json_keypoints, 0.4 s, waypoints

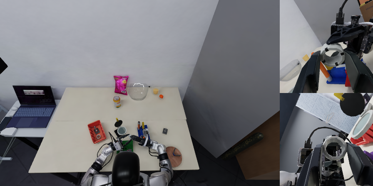R 291 -2 166, 28 92 27, 49 10 -87, 33. L 286 11 166, 45 -87 18, -74 -48 -47, 34. Camera -107 -39 1089, 65 -2 -76, -2 -100 2
{"right": {"points": [257.6, -112.7, 134.2, 277.8, -4.6, 189.3, 304.0, 0.8, 143.1]}, "left": {"points": [231.4, 115.9, 144.4, 265.6, -1.8, 153.1, 305.4, 23.8, 178.4]}}

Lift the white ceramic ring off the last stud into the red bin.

{"right": {"points": [257.7, -113.5, 134.5, 274.2, -6.2, 195.8, 307.5, 0.7, 137.1]}, "left": {"points": [232.4, 115.5, 144.7, 279.0, 5.7, 160.9, 293.8, 15.2, 170.5]}}
